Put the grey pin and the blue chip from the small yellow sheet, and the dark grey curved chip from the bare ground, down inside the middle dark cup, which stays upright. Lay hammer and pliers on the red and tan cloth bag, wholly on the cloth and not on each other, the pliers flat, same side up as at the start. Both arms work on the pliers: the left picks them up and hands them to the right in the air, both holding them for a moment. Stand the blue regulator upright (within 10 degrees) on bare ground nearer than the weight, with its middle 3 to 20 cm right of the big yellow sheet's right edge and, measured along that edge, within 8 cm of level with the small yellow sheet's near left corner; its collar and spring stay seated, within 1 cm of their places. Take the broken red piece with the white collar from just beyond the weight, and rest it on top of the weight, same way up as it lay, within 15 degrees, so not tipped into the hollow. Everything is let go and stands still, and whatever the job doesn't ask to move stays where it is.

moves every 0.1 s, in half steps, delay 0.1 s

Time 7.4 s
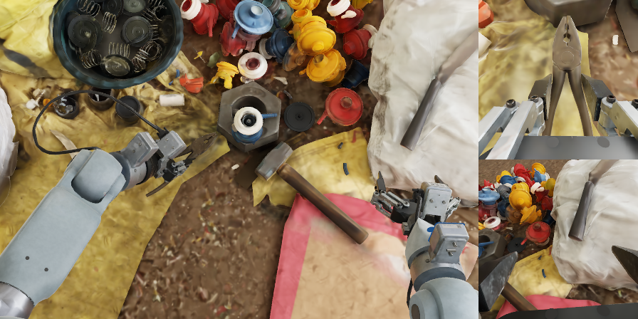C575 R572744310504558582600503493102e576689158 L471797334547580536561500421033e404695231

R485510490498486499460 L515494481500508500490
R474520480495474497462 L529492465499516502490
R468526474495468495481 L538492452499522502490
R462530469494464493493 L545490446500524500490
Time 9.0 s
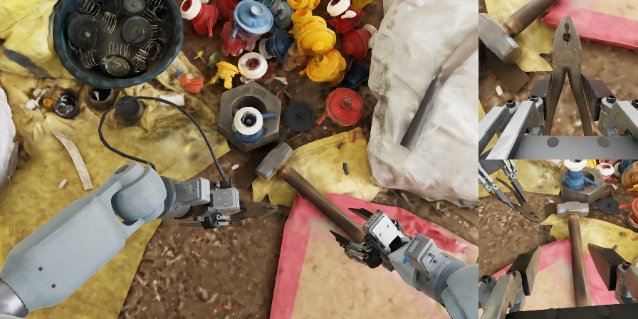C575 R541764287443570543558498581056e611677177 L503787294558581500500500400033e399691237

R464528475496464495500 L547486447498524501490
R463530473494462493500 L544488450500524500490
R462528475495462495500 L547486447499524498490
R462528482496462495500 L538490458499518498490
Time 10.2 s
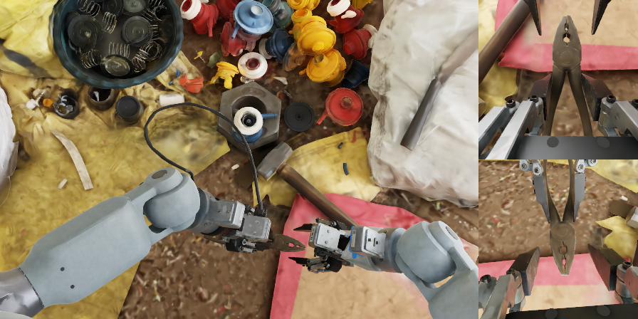C575 R521780280436575513521501598056e605688195 L514784282557581488480500402033e401693241

R487514504
R493510504
R494510502
R493510504
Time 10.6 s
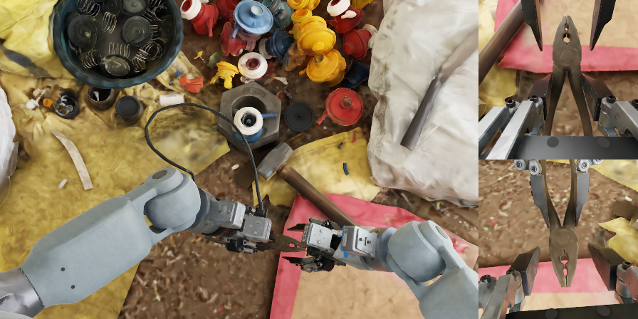C575 R519782281436576513521501598056e603690197 L514784282557581488480500402033e402693241

R488510503
R488510503
R492508502
R496504501500500500460
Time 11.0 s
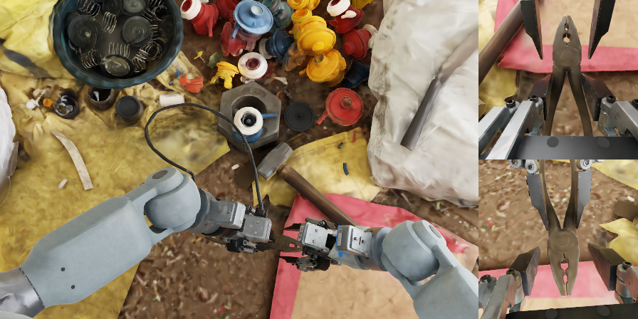C575 R517784281436576513521501598051e602690197 L514784282557581488480500402033e402693241

R501502502502500499460
R501502502502500499460
R501500502500500500467
R501500502500500500467
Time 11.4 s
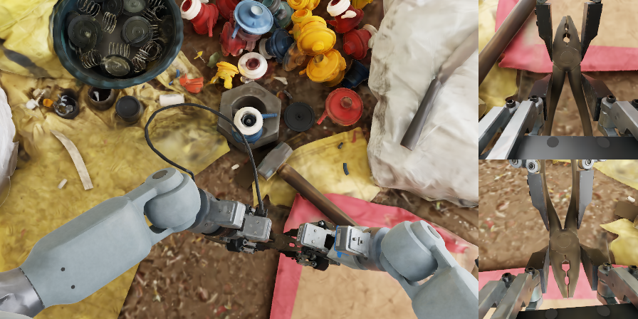C575 R517784281436576513521501598033e602691197 L514784282557581488480500402033e402693241

R501500502500500500467
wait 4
L499500498500500500528
L499500498500500500528
L500500500500500500524
R498498501 L499502502501500502509
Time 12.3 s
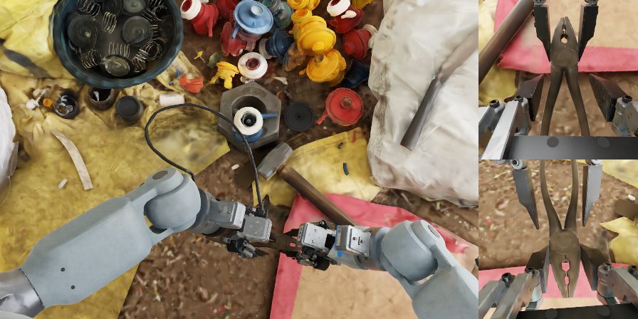C575 R518784281436576513521501598033e602691198 L514784282557581488480499402058e402693241

R498498501
L499502504
hold
hold
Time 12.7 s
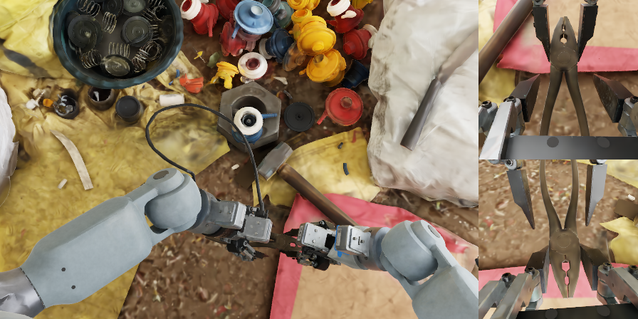C575 R518784281436576513521501598033e602691198 L514784282557581488480499402060e401692241

L490492503501496498528
L485482504501490496528
R508500491 L469468509502482491521
R517500485 L463458517502476487506
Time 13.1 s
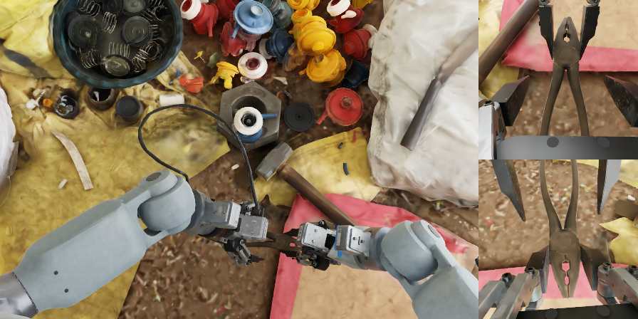C575 R518784281436575513521500598033e603690197 L512780283561579493487501401086e398690237

R535506471 L452466528504474486500
R543506463500502500490 L451476539504474486500
R552510456 L446486544502472487500
R551508454500504500490 L447490546502472487500
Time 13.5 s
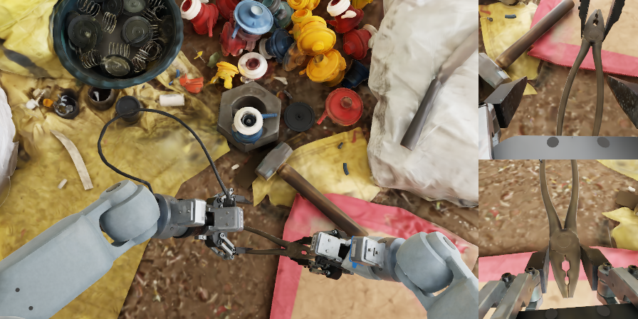C575 R526785275436575514522500598033e606686192 L503774291569572507506504400087e391685228

R554508456 L442492545502474487500
R553508454498504499490 L442492545502474487500
R554508456 L441494548503472489500
R551508454500504500490 L445494547503472489500
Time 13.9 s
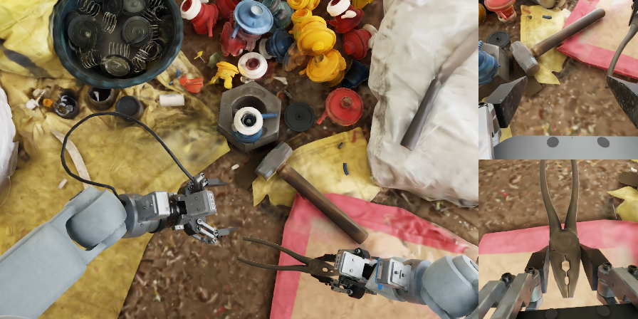C575 R538786266436575516525500597033e612679185 L492771302574563525528505404087e388682220

R554510456 L447492546502472487500
R557512451498502499490 L447492546502472487500
R557512453498504499490 L443494547502472487500
R557512453 L445492547502474487500
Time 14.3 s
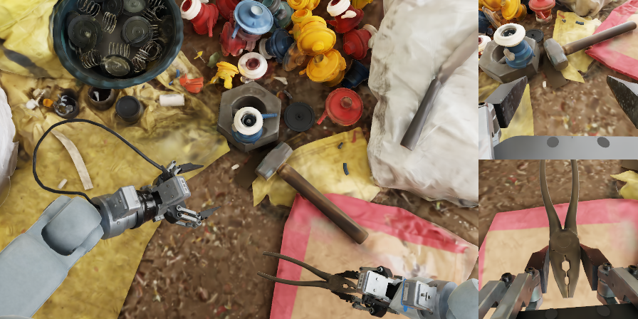C575 R547787259436575518527499596033e615673180 L484769311574556538544503410087e389681215

R557514451498504499490 L445494547502474487500
R559514452 L449492546502474487500
R554524456 L459496532502480491500
R545534462498504499490 L471498521501486496500
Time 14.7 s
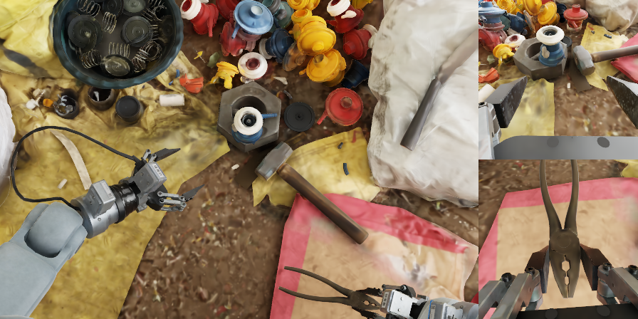C575 R557789251437575519528500596033e618669177 L474767320571548551559500419087e390682211

R532528474 L483498513499492498500
R516530483 L493500504
R506532492
R505532495
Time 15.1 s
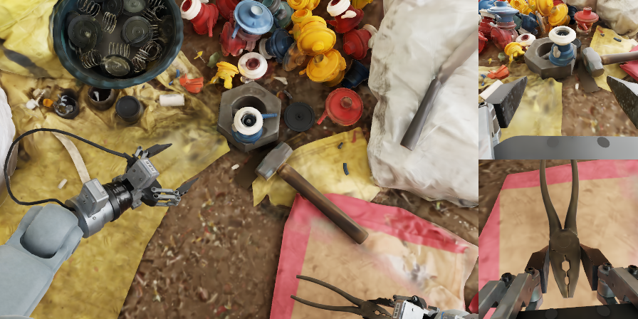C575 R560795248437575520530500595033e617670177 L473766322570548554561499421087e391682210

R505526495
R505522495
R503514495
R503514495
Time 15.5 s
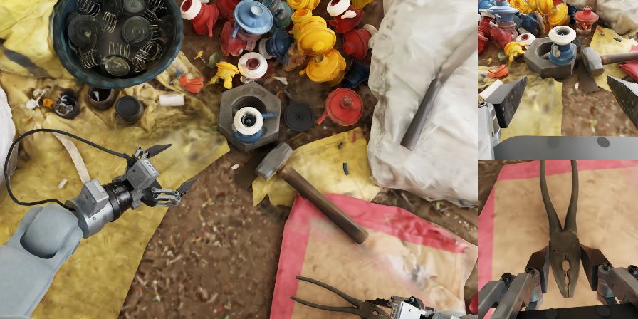C575 R561798248437575520530500595033e615673177 L472767321570548554561499421087e391682210

R503516495
R501518496
R503518495
R503512495
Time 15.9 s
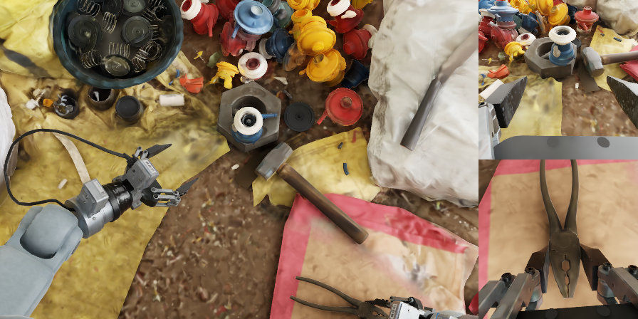C575 R561801248437575520530500595033e614674178 L472767321569548554561499421087e391682210

R503506495
R501504496
R501504496
R501502496
R501502496
R501502496
R501502498
R501502498
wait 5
R501502498500500500527
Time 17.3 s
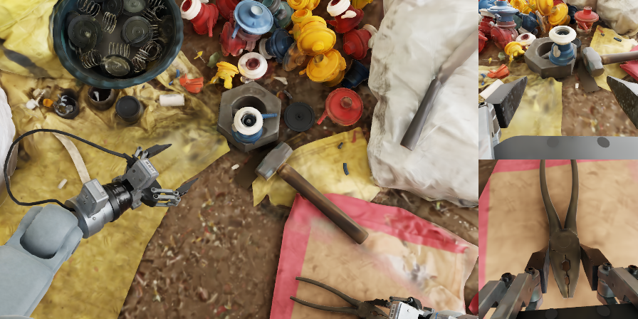C575 R561801247437575519530500595034e614675178 L472767321569548554561499421087e391682210

R501502498500500500527
R501502498500500500524
R502502499499500498509
hold
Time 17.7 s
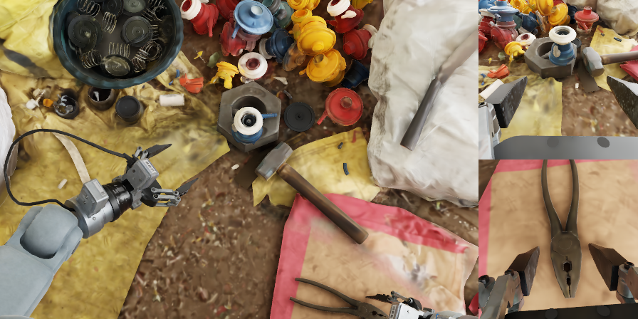C575 R561801247437575519529500596059e614675178 L472767321569548554561499421087e391682210

hold
hold
hold
R501490502
R501478502
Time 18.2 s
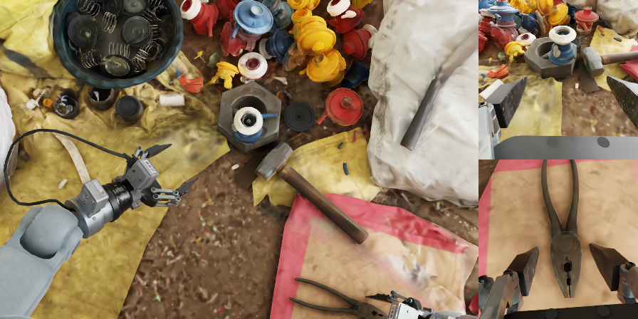C575 R561801247438576519529501596059e615673178 L472767321569548554561499421087e391682210

R501456502
R497442505
R496434509
R496430514
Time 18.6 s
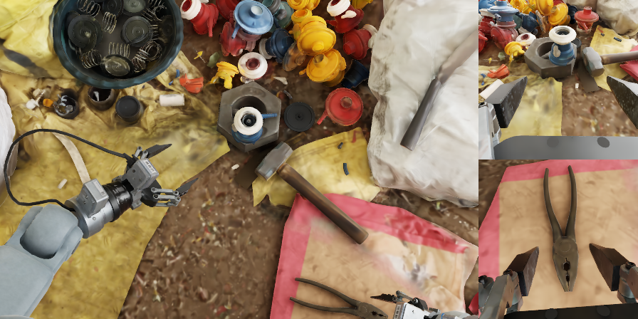C575 R562790247438576519530501595059e619666176 L472767321569548554561499421087e391682210

R499428517
R499430517
R497432518
R496436516
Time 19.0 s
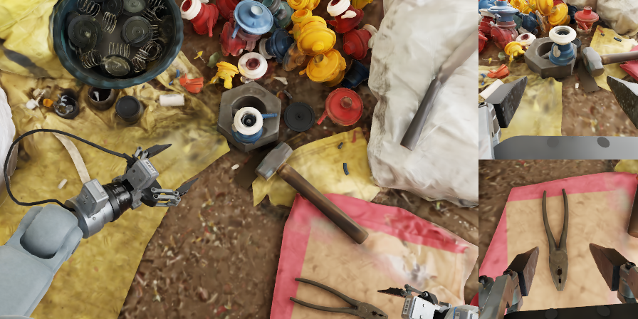C575 R563778250438576519530501595059e624658175 L472767321569548554561499421087e391682210

R496450514
R496462509
R495478505
R497490503
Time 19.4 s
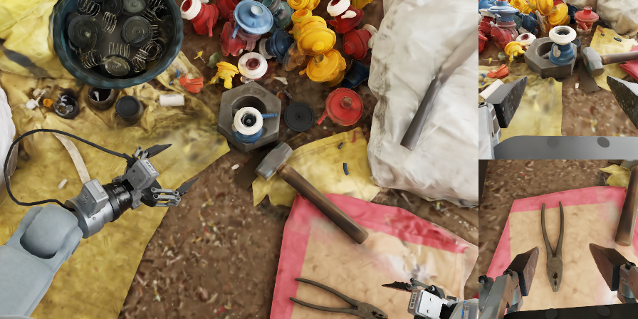C575 R563772252438576519530500596059e626654175 L472767321569548554561499421087e391682210

R496496501
R496496501
R496496501
R498496501
hold
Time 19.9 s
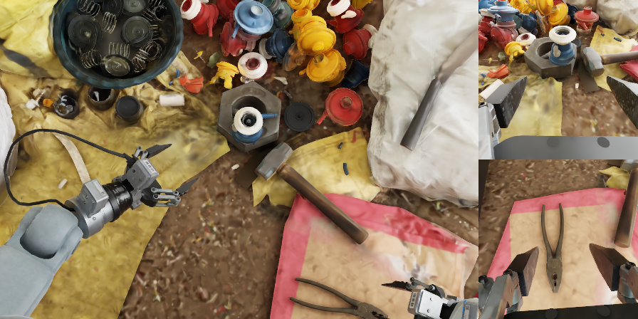C575 R562772252438576519530500596059e626654176 L472767321569548554561499421087e391682210

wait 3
R495504512501504502500e497508503
R483514544501516504500e491528511
R467528588501530504500e482554526
R450538624500538506500e476576546
